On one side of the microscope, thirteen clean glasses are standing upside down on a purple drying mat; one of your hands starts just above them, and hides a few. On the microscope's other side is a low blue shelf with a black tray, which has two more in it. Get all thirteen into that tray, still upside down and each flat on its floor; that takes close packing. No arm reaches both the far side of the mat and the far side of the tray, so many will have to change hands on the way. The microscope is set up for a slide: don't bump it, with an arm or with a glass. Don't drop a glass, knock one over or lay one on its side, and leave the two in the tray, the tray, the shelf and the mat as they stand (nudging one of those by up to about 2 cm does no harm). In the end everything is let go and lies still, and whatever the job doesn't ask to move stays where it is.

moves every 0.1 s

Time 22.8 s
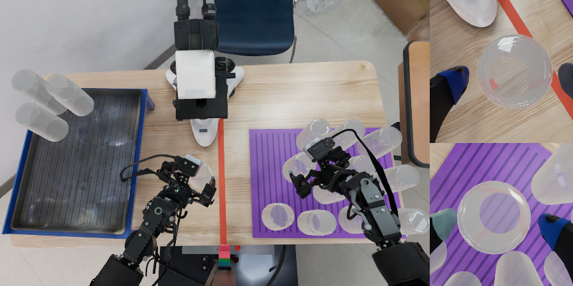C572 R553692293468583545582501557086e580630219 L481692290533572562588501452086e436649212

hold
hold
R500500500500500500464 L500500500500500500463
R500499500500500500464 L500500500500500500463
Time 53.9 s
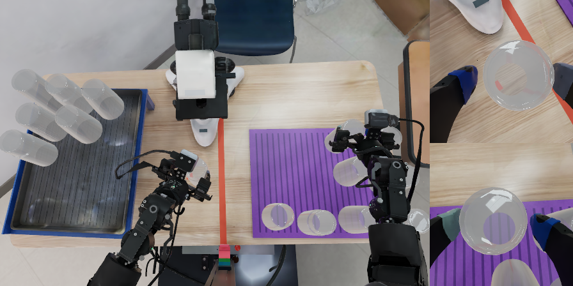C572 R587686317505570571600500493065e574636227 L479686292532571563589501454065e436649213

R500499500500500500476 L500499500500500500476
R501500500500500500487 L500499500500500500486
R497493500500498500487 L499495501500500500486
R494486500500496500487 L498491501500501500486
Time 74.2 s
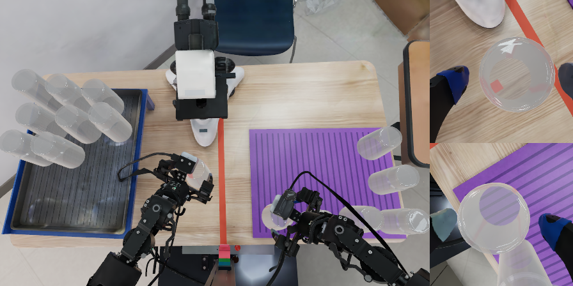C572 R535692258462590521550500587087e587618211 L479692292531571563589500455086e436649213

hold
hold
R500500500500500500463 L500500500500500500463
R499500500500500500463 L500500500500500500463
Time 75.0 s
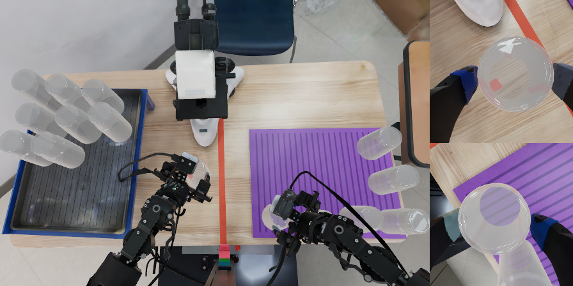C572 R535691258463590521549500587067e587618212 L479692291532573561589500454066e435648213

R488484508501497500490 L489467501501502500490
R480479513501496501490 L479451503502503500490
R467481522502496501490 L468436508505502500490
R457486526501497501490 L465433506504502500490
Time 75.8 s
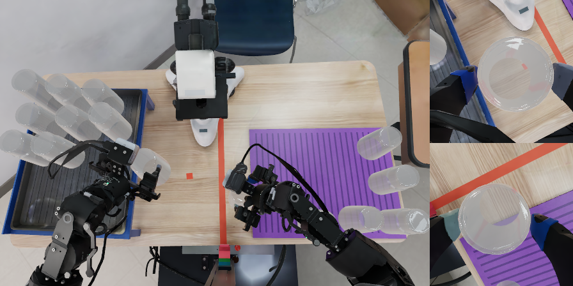C572 R507686273462591516542501591067e567640228 L450655289528573563592499461066e417635209

R448497531501498501490 L431478498502485502490
R450496530 L429488498502486501490
R453497527 L426498494501485500490
R457498525 L428503489501485500490
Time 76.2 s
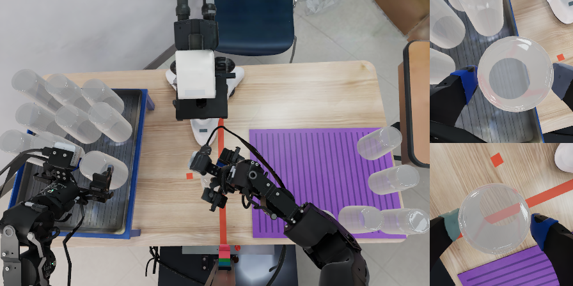C572 R488686284461591516540501592067e550644240 L423652286514573566598501478066e417631200

R466502520500501501490 L429505485501484500490
R472502516500502501490 L430504484502483500490
R482503510 L430502488502482500490
R488501507 L431501491502481500490
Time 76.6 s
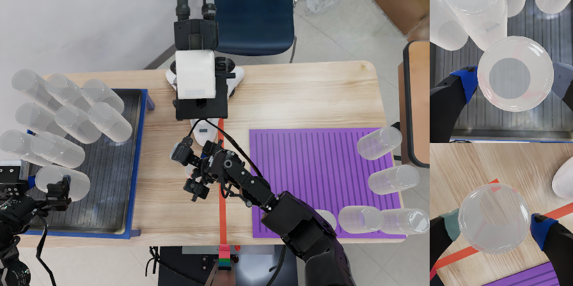C572 R479687289461591516541501591067e541644245 L399656280501574567600500498066e419632197

R494499505 L441499500502485500490
R497498503 L451496508503489500490
R498497502 L468495511503494500490
R498497502e505495506 L479496509502496500490
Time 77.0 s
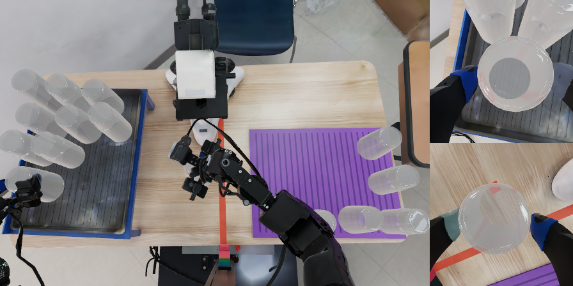C572 R477688289462591517542501591067e540643246 L379658280490574566599500516066e415630201

R498497502e505495506 L490495506
R499496503 L496493505503499501490
R501499501 L499493505503500501490
L499493505
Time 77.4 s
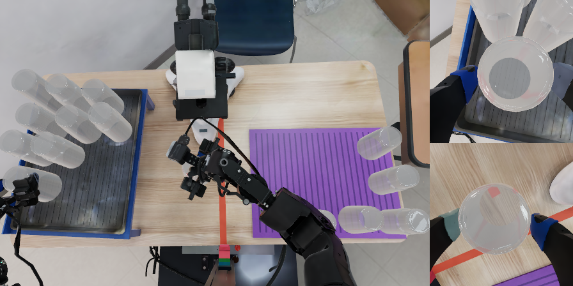C572 R477687290461590518541500591067e540642247 L378659280489575566599500517066e414629202

L499492505
L499492505
L499494504
L499495502
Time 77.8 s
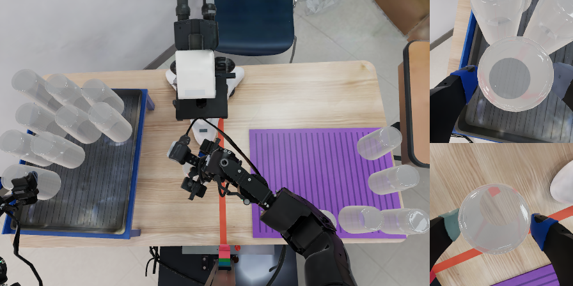C572 R477687290461591517541500591067e541642247 L377657281489573567599500517066e414629203

L500497501
hold
hold
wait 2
R500505500 L499505503
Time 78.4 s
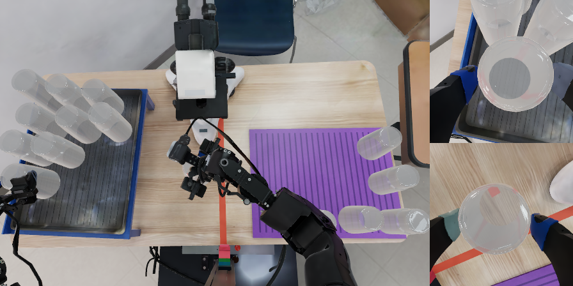C572 R477687290461590518541500591067e541642248 L377657281489573568599500516066e414629203

R500509500 L499509507
R502513499 L499515505
R502515497 L498518501
R502513497 L499516499
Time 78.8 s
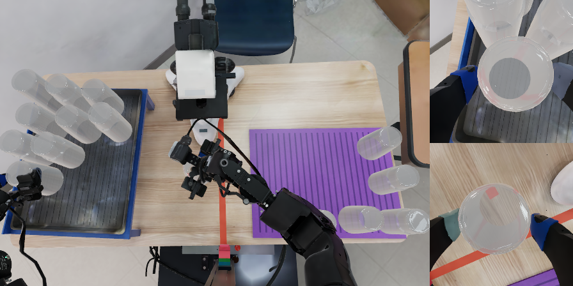C572 R477690290460590518542500591067e541642247 L377661283488572568599501516066e414630204

R501510497 L500512498
R501506497e503498502 L500506499
R501504498e503498503 L500503499
L500503499
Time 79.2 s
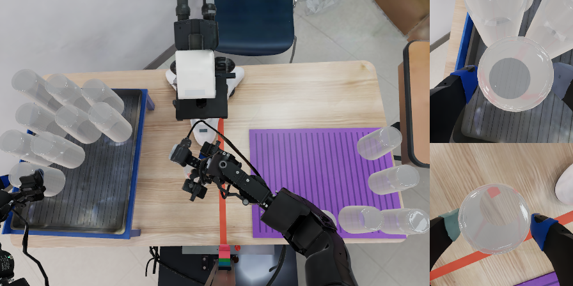C572 R477692290461590517541500591067e541642248 L377663283489573568599500516066e414630204

L500503499
L499503499
L499503499
L500502499
hold
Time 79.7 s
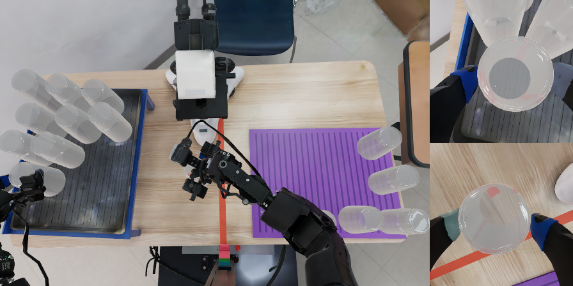C572 R477693290461590517541500591067e541642248 L377663283489573568599500516066e414630204

hold
R500500500500501500517 L500501499500500500521
R500500500500501500517 L500500500500500500521
R505500498500501500513 L500495499499502503516
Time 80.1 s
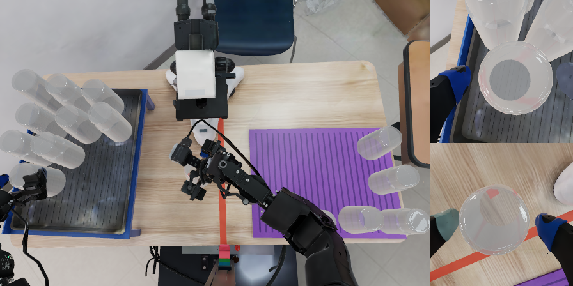C572 R477692290460590518542500591081e542642247 L377662284488572569599501516084e414630204

R511500495500502500500 L500490499498504506500
R525501490500504499500 L508478502500505505500
R536502484500505498500 L515471503500505504500
R549502482499518499500 L533476505502506500500
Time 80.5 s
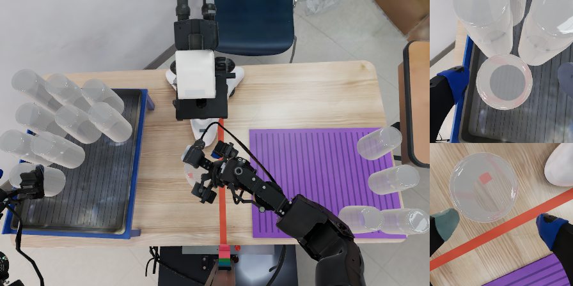C572 R487690289461589524550498587082e551643242 L381653285489570571599506510086e414630203

R556500483498530501500 L546486505503507497500
R559498481498534502500 L560503504503509496500
R559495481500534502500 L566514503502511496500
R558492480502530502500 L570523503500514497500e513509487
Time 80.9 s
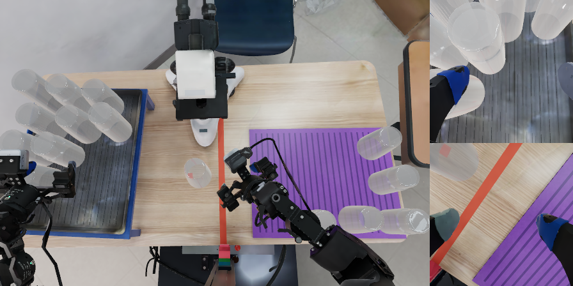C572 R510688283473588540583501555082e565642227 L404653288502566575600501497086e419634200

R558491479502527501500 L567526504500514499500e510506491
R557490478504523501500 L567529502499514500500
R556489477505519502500 L568530502498513499500
R552491474505514502500 L569528502499513499500
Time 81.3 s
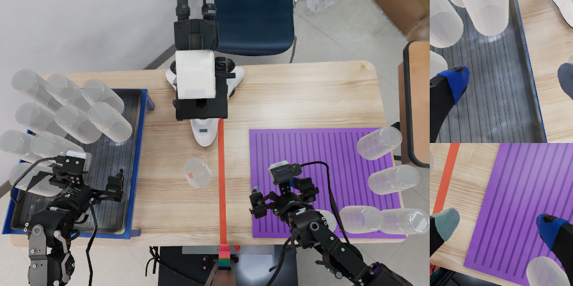C572 R532683277484583554596501527082e578632210 L429664289515567573598501479086e423637198

R549491475506511501500e519459455 L569525503500513499500
R543492473506507500500e512456457 L569524502500512498500
R540492471507504500500 L569523502500511498500
R537493468506501498500 L568522501499510499500
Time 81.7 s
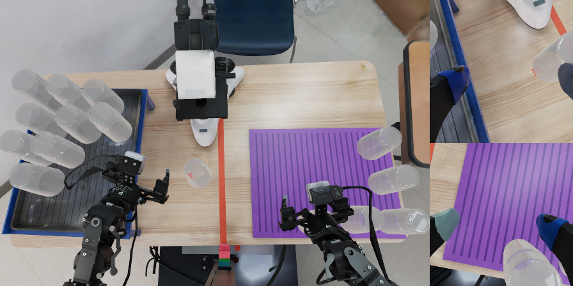C572 R548678270489575566599500517082e583616194 L456674291526566570593502464086e430643202

R535495464505500498500 L567522502499509499500
R529498463503501499500 L555519501499507499500
R526501464501503500500e475481459 L546516500499506499500
R517503474500503501500e474494466 L529511500499503499500
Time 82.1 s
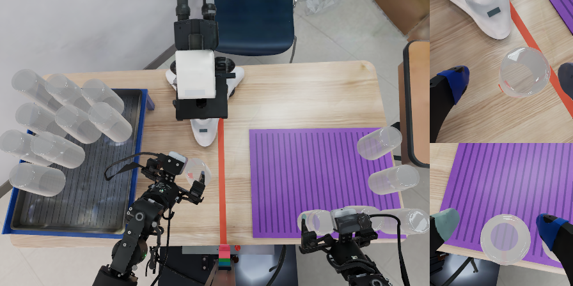C572 R557676259488570571599500516082e579604182 L476680292533566567589501455086e437649207

R513502483500503501500 L520508499499502499500
R506502491 L508505499
R503503494e495500495 L504503498
R501503496e496502496 L500502499
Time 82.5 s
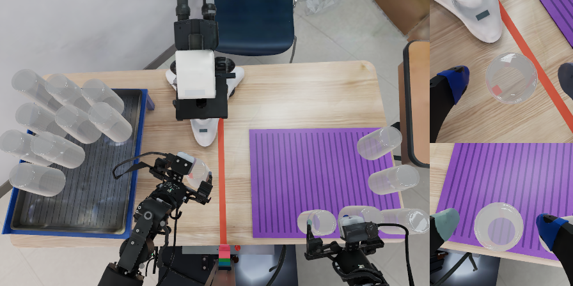C572 R559676256489569572599501515082e575604177 L480681292535566567589500454086e439650208

R501502497 L500502499
R501502497 L500502499
R501502497 L500502499
R501502497 L500502499
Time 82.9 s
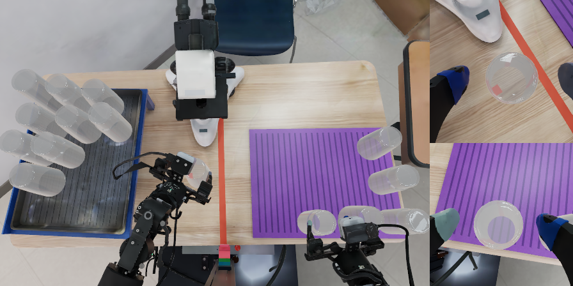C572 R559676256489569571599501515082e574604177 L479681292534566567589500454086e439650208

R500501498
R500501499
hold
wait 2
R501507500 L500507500
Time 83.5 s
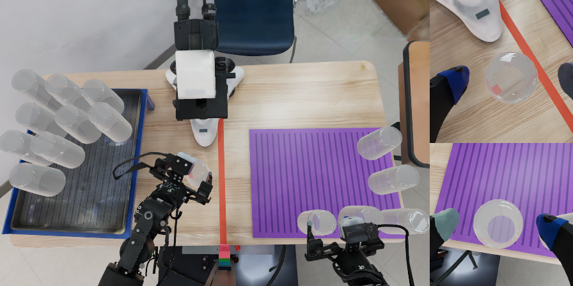C572 R560676255489570571599500515082e574605177 L479682292534566567589500454086e440650208

R501513500 L500513500
R501521500e492521498 L500521500
R500524501e490526498 L500526500
R500519502 L500522498
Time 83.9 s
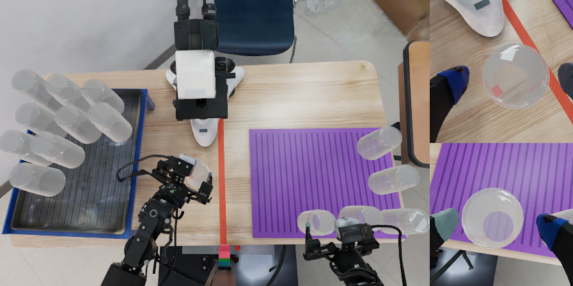C572 R561683255490570571599499515082e572610177 L479688292534566567589500455086e440650207

R500513501 L501515498
R499505502 L501506500
R499501501 L501503499
R499499502
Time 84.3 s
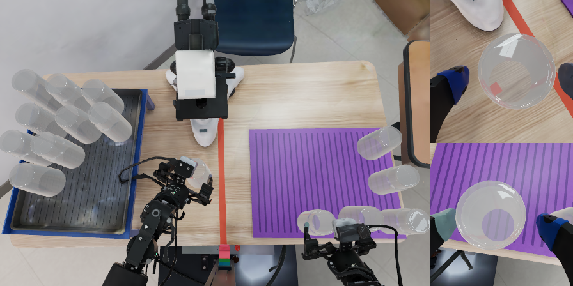C572 R561687255490571570599500515082e572613177 L479692292533567567589500455086e441650207

R499499502
R499499502
R499499502
hold
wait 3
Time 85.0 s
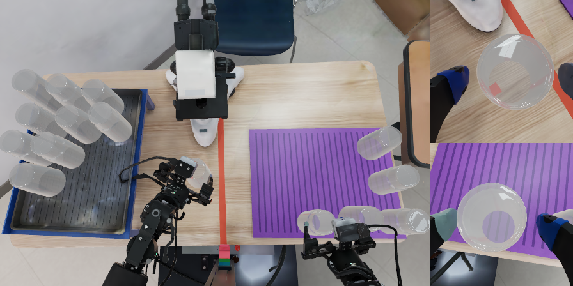C572 R560687255489570571599500515082e572613177 L479692292534566567589500455086e441650207

R500499500500500500463 L500499500500500500464
R500499500500500500463 L500499500500500500464
R501500499500501500476 L500499500500500500476
R501500499500501500487 L500499500500500500484
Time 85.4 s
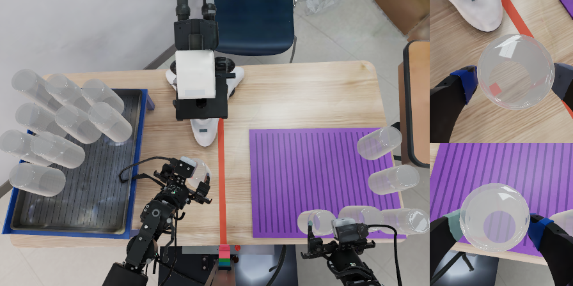C572 R560687255489570571599500515060e572613177 L479692292534566567589500455067e441650207

R498494502500500500487 L499493501500499500484
R495488505500500500487e494500495 L497487501500498500484
R478481515501496500490e495507499 L489470504501496500490
R465476526502494500490 L480455508502493499490
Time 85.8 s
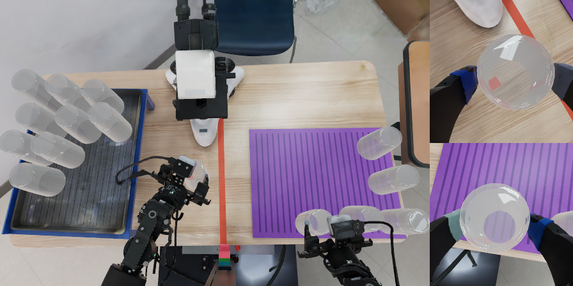C572 R556684257489573567599500516060e571615178 L477687290532569565590499457067e440650207

R447482534503488502490 L469442513504490499490
R437489537504483502490 L465438513504488500490
R433493535503481501490 L462435514504488500490
R432493533503481501490 L463434515505489499490
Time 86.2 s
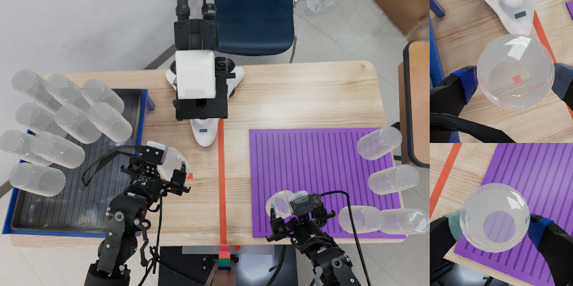C572 R533682268474573563593500537060e571628189 L463666294521570568596499471067e436649210

R432492533504483502490 L455445514505486500490
R432494533503484502490 L450456512505482501490
R431494531502484502490 L440473508503477501490
R431492531503485502490 L435482507503474500490
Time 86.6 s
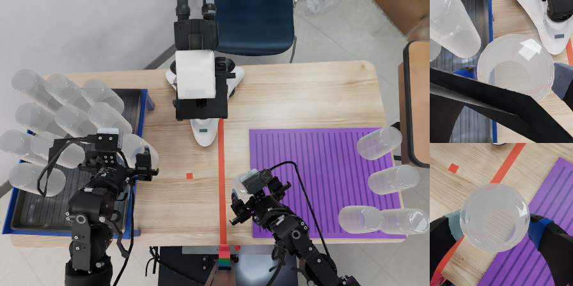C572 R511682278463572558584500554060e564643204 L445653297505568573600501493067e432647215

R432493529503487502490 L433494505502470500490
R434494528502488502490 L434501503502469500490e491495500
R444497523501490501490 L447505505502474500490e493496503
R454499519502492501490 L455507506501477501490
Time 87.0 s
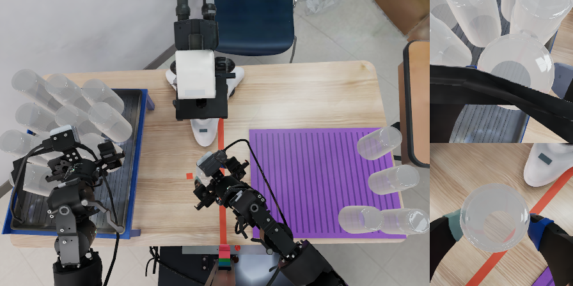C572 R484682288452571551574501567060e547651221 L418655298474569568593501535067e429646215

R470501512502495500490 L472506506501485500490
R480500509502497501490 L483502507502490501490
R489497506 L493499504502495500490
R494495504e501499508 L497496504
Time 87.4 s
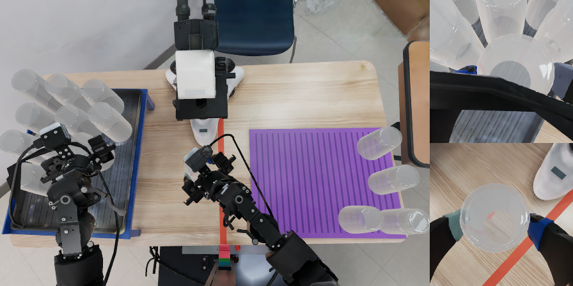C572 R478683290451572550572501570060e542651225 L412657299466569564589501546067e430646218

R496494503e503499506 L499495503
R497495503 L498495502
R498496503 L498495502
R499495503 L498495502
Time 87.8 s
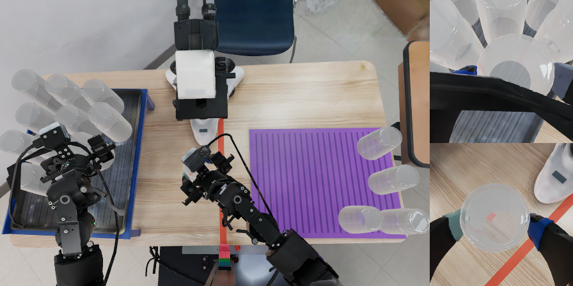C572 R477683291450571550571500570060e542651226 L412657300466568564589501546067e430646218

R499496502 L499496502
R499497501 L499497501
R499498501 L500498501
hold
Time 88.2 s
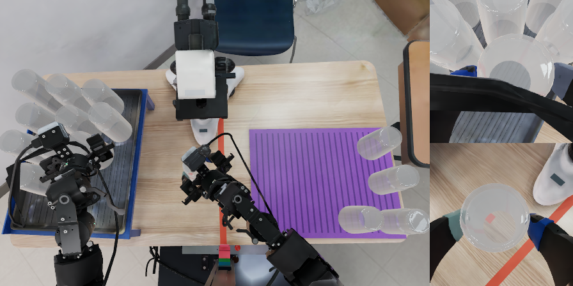C572 R477682291450570551571500570060e543651226 L412656300465568565588500547067e430646218

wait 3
R500505500 L499504502
R500510499 L498509504
R501515498 L498514503
R502518497 L500517501
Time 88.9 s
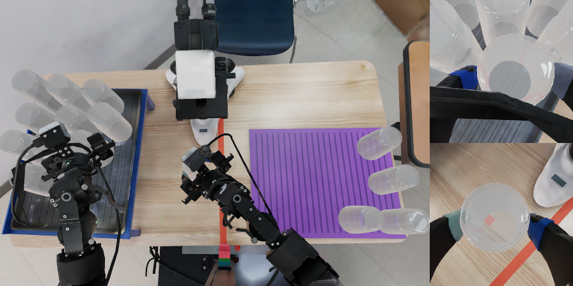C572 R476684292449569552571500570060e543651226 L411658301464566566588500548067e431646218

R502515497e505499503 L501514499
R501511497e506498505 L501512498e509505498
R501505499 L500507498e507504500
R501504499 L499504499
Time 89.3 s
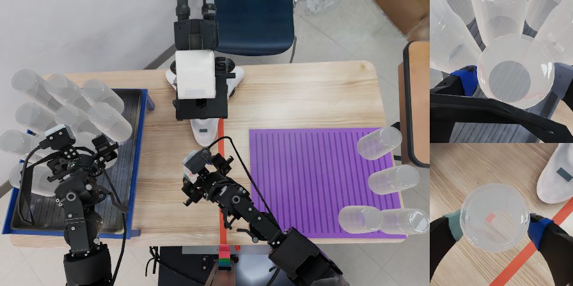C572 R477687291449569551571500571060e544650227 L412662301465567565588499547067e434648217

R501503499 L498502499
R501502500 L499502499
R501502500 L499502500
R501503499 L499502500
R502503499
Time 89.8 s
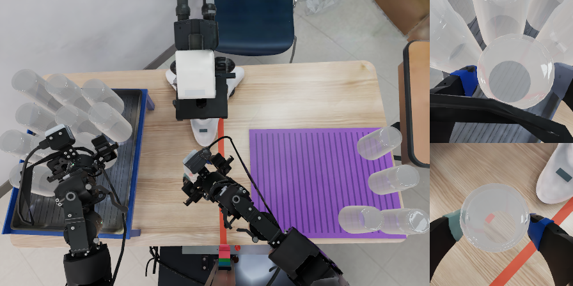C572 R477687291449569551571500571060e544650227 L412662301465568565588500547067e434648218

R502502499
hold
R500502499
hold
R501501499499500499528 L500499500500500500516
R501500499499500499528 L500499500500500500516
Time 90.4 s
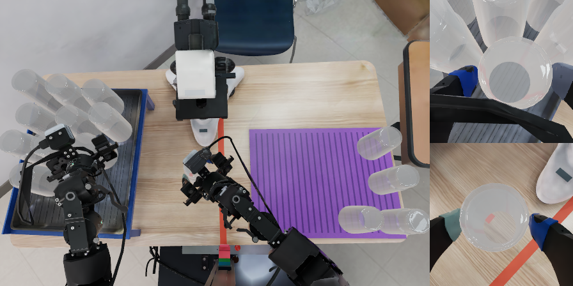C572 R477687291449569551571500571074e545650227 L411662302465567566588499547074e433648218

R505500495501499498520 L501495498500501501513
R511501490502497497500 L503494495499503501500
R528501484499503498500 L505483492500505503500
R543503477496509499500 L508476489500506504500
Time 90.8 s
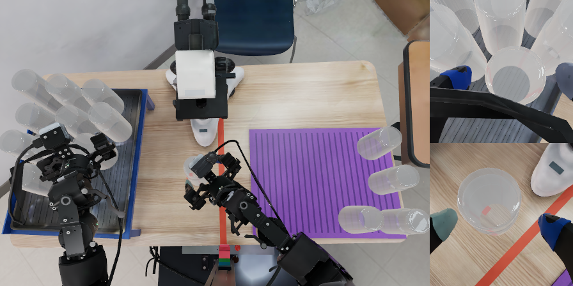C572 R483686288451569553572498569086e550649223 L412655300465564568590502544081e432647217

R557502478495514499500 L520478491501509502500
R566500482495517499500 L528484494502511501500
R570499485496519498500 L543497495500515498500
R569498485497519498500 L554506496499518497500
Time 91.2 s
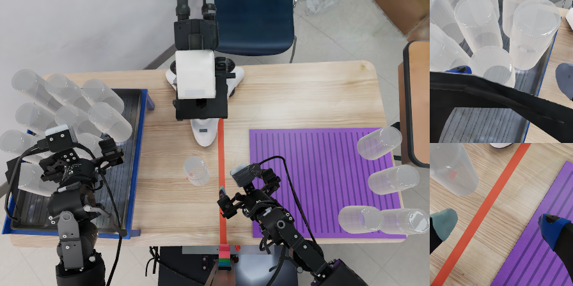C572 R509686282466573559587500549086e564644210 L423648299476561576596502529081e431647215

R568497484497520498500 L560520494495521497500
R569497483497521498500 L560528492493521498500
R568496483498521499500 L557534491494521498500
R569495482499521499500 L556535490495522498500
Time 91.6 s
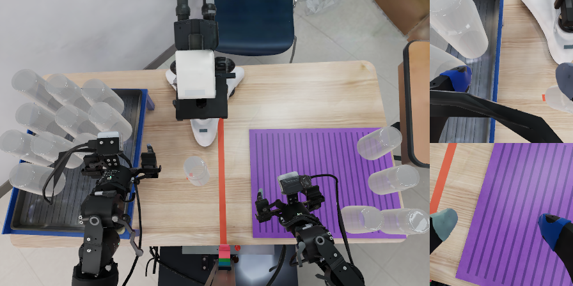C572 R536685276485575564598501521086e573633197 L446657298499564577600502500081e434648211

R569494481499521499500 L555537488494521499500
R569494480500521498500 L555538488494521500500
R568492478501520498500 L552535488494520500500
R567492476501519498500 L548532488493519501500
